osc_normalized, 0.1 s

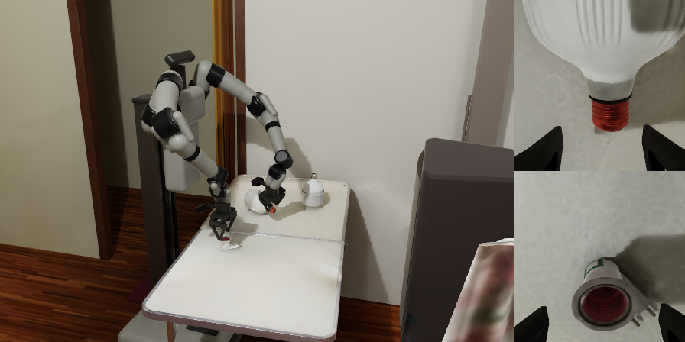R 243 -175 71, -2 0 -100, 0 100 0, 69. L 339 125 69, -13 40 -91, 46 84 30, 50. Camera 922 -1650 914, -32 88 -34, 94 35 0

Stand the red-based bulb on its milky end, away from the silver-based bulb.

[0.000, 0.000, -0.016, 0.000, 0.000, 0.000, -0.56, -0.003, 0.005, -0.010, 0.000, 0.000, 0.000, -0.10]
